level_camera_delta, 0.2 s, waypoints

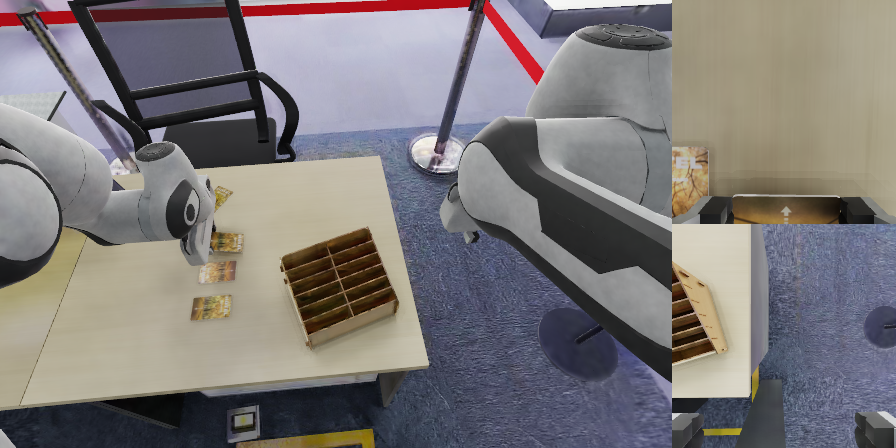R 239 428 297, 2 100 0, 100 -2 9, 78. L -316 706 478, 5 100 0, -10 0 99, 53. Camera 739, -1 81 59, 100 1 0

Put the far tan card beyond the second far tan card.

R500500500 L493517509500501501497
